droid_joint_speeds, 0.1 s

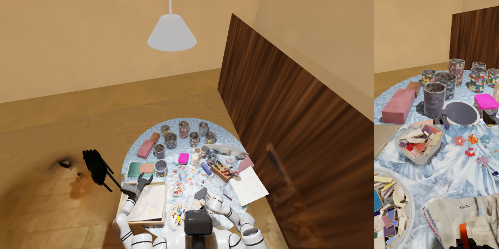R joints 25 121 -120 -115 -158 -108 202, 247 -86 80, 17 12 -98, 55 -84 -1, 12. L joints 9 -121 56 104 103 62 -120, 426 313 245, 92 -29 -28, -30 -95 2, 62. Camera -46 60 1306, 67 -3 -74, -3 -100 1

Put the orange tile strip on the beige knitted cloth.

[0.02, 0.04, -0.07, 0.17, -0.06, 0.13, 0.01, 1.00, 0.00, 0.00, 0.00, 0.00, 0.00, 0.00, 0.00, 0.00]
